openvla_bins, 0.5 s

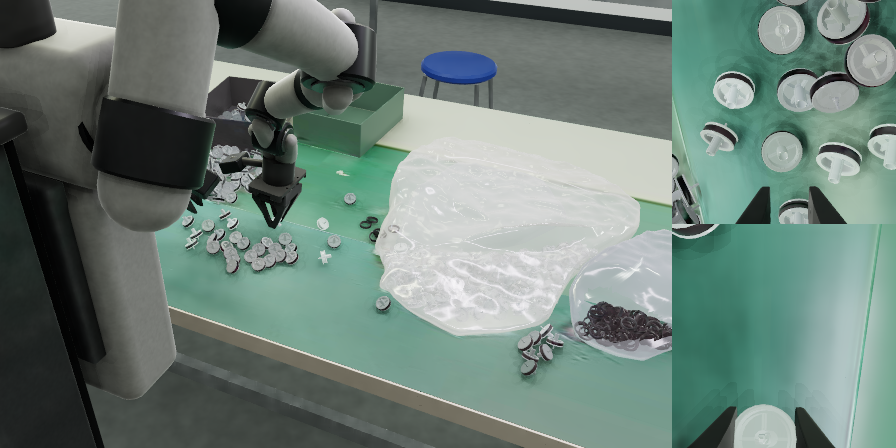R -111 -9 1217, -10 80 59, 41 -50 76, 21. L -248 -33 1162, 36 59 72, -51 77 -38, 14. Camera 692, 0 -83 -55

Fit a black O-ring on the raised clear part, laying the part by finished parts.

123 104 118 117 127 198 43 138 108 136 111 152 83 42
